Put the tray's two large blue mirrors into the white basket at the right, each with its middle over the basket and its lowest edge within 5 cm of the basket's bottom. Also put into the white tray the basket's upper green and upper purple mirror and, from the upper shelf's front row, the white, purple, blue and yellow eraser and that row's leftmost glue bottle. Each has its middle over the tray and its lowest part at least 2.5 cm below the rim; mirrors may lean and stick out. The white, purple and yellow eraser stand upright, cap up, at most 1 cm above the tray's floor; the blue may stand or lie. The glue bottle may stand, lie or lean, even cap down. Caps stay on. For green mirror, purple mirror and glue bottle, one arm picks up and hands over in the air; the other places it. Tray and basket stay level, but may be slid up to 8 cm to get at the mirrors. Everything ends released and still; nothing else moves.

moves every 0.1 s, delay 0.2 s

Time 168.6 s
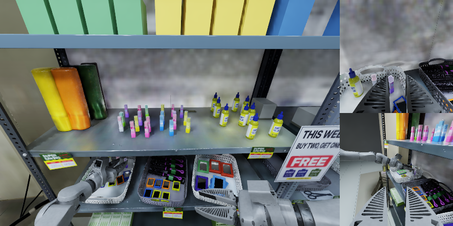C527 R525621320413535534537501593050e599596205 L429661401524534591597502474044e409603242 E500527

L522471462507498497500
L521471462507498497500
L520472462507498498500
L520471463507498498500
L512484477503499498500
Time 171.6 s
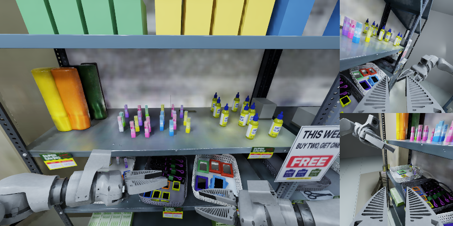C527 R525621320413535534537501593050e599596205 L494599325593521531537463415044e391582218 E500527

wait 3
L502498503e499500505
L506493509502501500500e496500514
L512485517503501501500e492499527
L515479526505501502500e489496538
L517477530505502504500e487491547
L516475535506501507500e486484553
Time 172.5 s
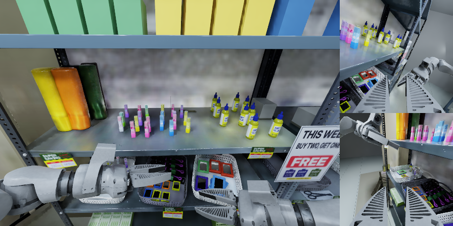C527 R525621320413535534537501593050e599596205 L498595329593520531536465413044e389581225 E500527

L512475538506499509500e486476554
L507476538506498511500e486467551
L500479540507496513500e488460546
L491481541507494515500e490456539
L483482540506492515500e492454531
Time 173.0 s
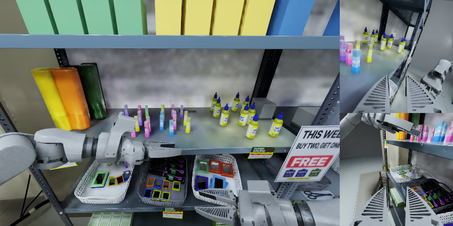C527 R525621320413535534537501593050e599596205 L505585346590530533540477412044e383571249 E500527

L476481539506491514500e493454522
L472482536506490513500e495458514
L472483531505491511500e497465508
L476485523504493508500e498473504
L483489514503495505500e499483501
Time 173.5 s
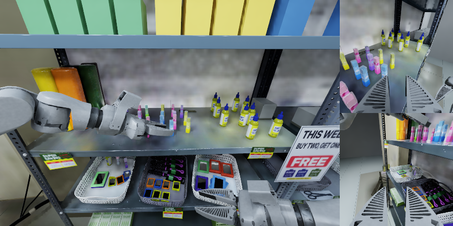C527 R525621320413535534537501593050e599596205 L496578363575546548556495417044e379551261 E500527

L492496506501498502500e500493500
L498500501
hold
hold
hold
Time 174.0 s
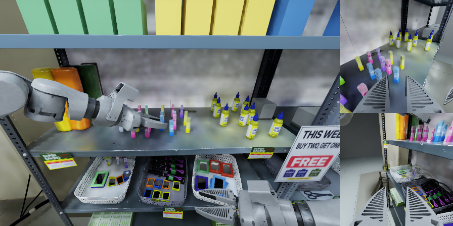C527 R525621320413535534537501593050e599596205 L491574368569548553561501420044e379544263 E500527

L501501502e500499503
L505504505e502500508
L509505511e503500513
L514505517e504500518
L516503519e505499520
L517501518e505498520
L515502516e505497518
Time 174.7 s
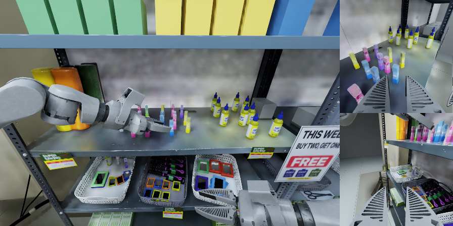C527 R525621320413535534537501593050e599596205 L496581371569550552560499420044e380544268 E500527

L512501514e505496515
L507498510e503497510
L503495506e501498505
L501496503
L500498502
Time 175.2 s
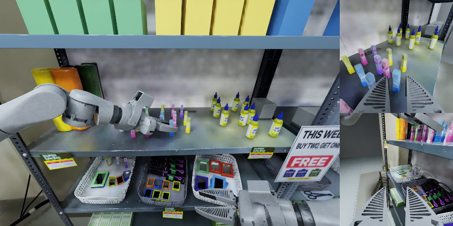C527 R525621320413535534537501593050e599596205 L502584376569549552560500420044e382543275 E500527

L500499502
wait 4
L500499500500500500495
L500499500500500500495
L500500500500500500492
L500500500500500500492
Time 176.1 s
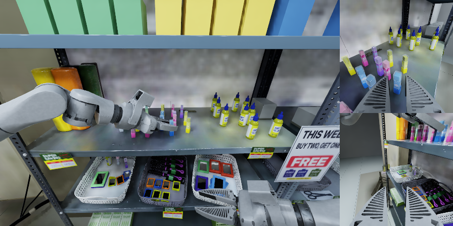C527 R525621320413535534537501593050e599596205 L502583377569549553561501420041e382543275 E500527

L500500500500500500492
L500500500500500500492
L500500500500500500492
L500500500500500500492
L500500500500500500492
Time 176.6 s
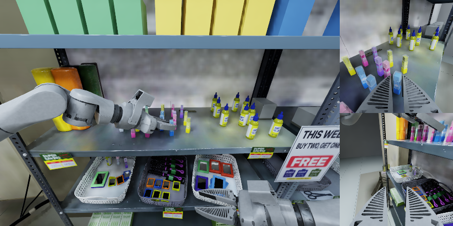C527 R525621320413535534537501593050e599596205 L502583377569549553561501420025e382543275 E500527

L500500500500500500495
L500500500500500500495
L500500500500500500506
hold
hold
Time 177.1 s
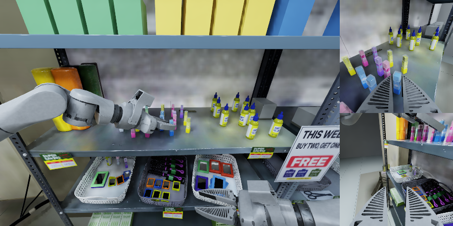C527 R525621320413535534537501593050e599596205 L502583377569549553561501420024e382543275 E500527

hold
L500477500
L500454500
L501457495503492499500
L502472488505485497500
L504485480505483496500
L503488480504483496500e500512499
L504493487502491497500e502512503
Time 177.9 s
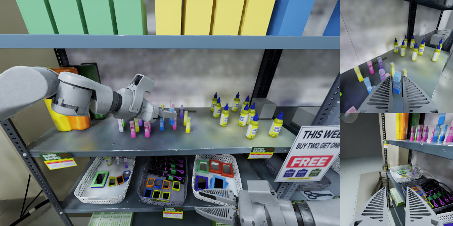C527 R525621320413535534537501593050e599596205 L502567374562544565572501430024e382540275 E500527

L506500492
L502501498
hold
hold
L503502498499500499500e500502501
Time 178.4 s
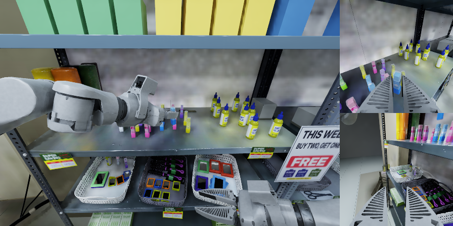C527 R525621320413535534537501593050e599596205 L503564370555540573579501439024e382543275 E500527

L509505494497500496500e501507502
L518510488494501492500e502514502
L526515482491502488500e504522502
L531518477488502485500e505530501
L535520473485501481500e507537499
L535519471483500478500e509542495
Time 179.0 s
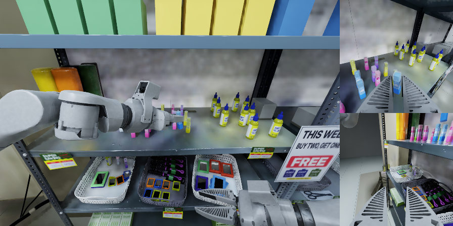C527 R525621320413535534537501593050e599596205 L510568366561539569578485439024e383550275 E500527

L533518471480498476500e510546490
L529518471477496474500e513550484
L522517474475493473500e514551476
L515518478473491473500e516551468
L506520482472488473500e517549460
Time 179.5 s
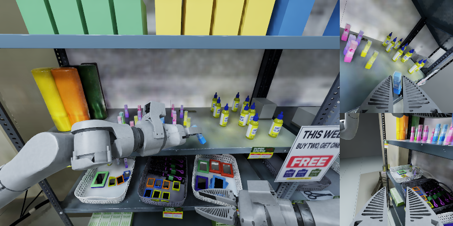C527 R525621320413535534537501593050e599596205 L526576353573532561564438455024e388571270 E500527

L497524486470486473500e518545452
L489530489469484475500e519539445
L483537490469482477500e520532442
L477541489470481479500e520524439
L472546487470481481500e520517438
